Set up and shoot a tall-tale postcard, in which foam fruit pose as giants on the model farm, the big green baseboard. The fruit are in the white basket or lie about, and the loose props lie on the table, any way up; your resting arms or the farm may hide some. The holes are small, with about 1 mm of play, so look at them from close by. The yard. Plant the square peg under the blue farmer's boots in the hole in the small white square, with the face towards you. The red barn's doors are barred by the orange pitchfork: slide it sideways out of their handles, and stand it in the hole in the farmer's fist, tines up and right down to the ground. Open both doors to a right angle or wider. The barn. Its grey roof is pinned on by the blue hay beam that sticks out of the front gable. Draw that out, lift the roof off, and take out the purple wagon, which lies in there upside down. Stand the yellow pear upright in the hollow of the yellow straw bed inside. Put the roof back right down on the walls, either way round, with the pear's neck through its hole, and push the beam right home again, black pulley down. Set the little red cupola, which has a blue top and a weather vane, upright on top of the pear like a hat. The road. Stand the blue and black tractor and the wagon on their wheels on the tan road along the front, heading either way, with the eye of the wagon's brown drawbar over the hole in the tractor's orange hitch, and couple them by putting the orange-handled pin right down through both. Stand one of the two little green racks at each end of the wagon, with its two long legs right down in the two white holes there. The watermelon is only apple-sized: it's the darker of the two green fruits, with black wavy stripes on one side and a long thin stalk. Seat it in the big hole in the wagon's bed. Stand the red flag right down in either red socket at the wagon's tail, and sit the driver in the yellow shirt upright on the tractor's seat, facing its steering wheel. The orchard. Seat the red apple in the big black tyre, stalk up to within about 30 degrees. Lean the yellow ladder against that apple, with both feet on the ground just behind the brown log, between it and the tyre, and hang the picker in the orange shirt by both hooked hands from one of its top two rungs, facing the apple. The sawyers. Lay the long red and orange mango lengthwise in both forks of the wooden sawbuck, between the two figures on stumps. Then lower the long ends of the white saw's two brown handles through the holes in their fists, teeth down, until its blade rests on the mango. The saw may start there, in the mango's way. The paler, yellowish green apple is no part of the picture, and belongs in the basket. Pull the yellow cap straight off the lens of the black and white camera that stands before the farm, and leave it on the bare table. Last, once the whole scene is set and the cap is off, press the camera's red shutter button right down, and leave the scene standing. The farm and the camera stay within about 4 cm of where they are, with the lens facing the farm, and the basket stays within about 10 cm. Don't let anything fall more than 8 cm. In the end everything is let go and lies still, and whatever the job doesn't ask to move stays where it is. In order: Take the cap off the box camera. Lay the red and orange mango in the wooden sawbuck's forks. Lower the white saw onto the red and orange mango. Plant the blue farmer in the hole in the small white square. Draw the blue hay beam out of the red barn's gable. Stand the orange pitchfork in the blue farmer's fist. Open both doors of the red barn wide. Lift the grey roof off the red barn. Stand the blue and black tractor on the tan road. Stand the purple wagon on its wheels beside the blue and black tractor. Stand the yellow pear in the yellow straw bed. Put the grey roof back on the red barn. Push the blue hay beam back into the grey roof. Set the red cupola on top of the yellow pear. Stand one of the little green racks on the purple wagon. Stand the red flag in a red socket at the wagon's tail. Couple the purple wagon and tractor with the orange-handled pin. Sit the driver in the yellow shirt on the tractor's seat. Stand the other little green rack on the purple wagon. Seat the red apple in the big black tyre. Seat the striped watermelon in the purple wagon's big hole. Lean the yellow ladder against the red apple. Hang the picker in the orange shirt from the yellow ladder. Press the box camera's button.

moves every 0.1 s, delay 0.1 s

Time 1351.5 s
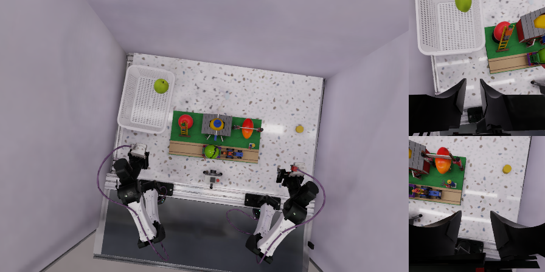C587 R600799224496566575600501504060 L432798243518565574597501476030

hold
hold
hold
hold
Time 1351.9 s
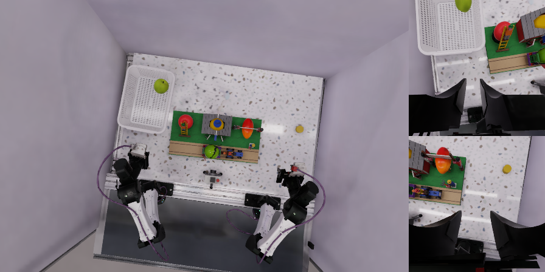C587 R600799224496566575600501504060 L432798243518565574597501476030

hold
hold
hold
hold
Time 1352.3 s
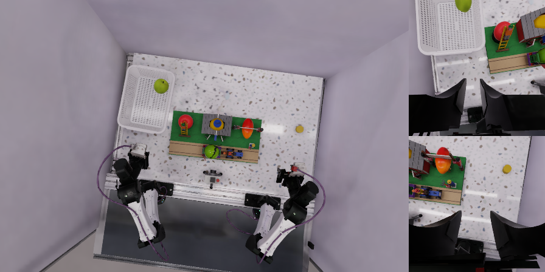C587 R600799224496566575600501504060 L432798243518565574597501476030

done
